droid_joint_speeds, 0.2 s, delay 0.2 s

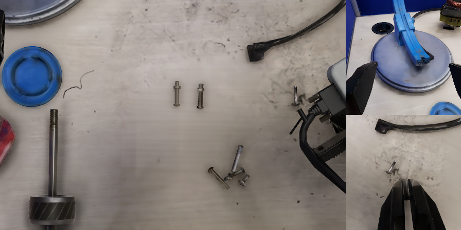R joints -37 -75 50 -31 85 34 -17, 220 -125 38, 40 37 -84, 54 -84 -11, 5. L joints -3 8 32 -31 -1 37 -43, 286 223 92, 93 -22 -31, -22 -98 2, 82. Camera 172 -2 694, 5 4 -100, 5 -100 -4

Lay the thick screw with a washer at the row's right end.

[0.56, 1.22, -1.29, 0.51, 0.33, 0.86, -1.40, 1.00, 0.00, 0.00, 0.00, 0.00, 0.00, 0.00, 0.00, 0.00]
